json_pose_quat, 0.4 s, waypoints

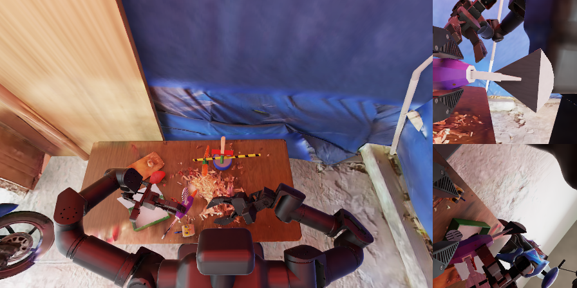R 225 38 261, -19 85 -49, 76 44 47, 65. L 240 171 240, -30 -93 -21, -11 26 -96, 44. Camera 64 8 1268, 45 1 -90, -1 -100 -1
{"right": {"position": [0.225, 0.038, 0.261], "rotation": [0.287, -0.328, -0.799, -0.414], "gripper": 0.065}, "left": {"position": [0.240, 0.171, 0.240], "rotation": [0.155, -0.050, -0.777, 0.608], "gripper": 0.044}}

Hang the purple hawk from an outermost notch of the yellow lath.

{"right": {"position": [0.227, 0.057, 0.252], "rotation": [0.244, -0.300, -0.849, -0.360], "gripper": 0.066}, "left": {"position": [0.218, 0.160, 0.225], "rotation": [0.110, -0.172, -0.786, 0.584], "gripper": 0.000}}
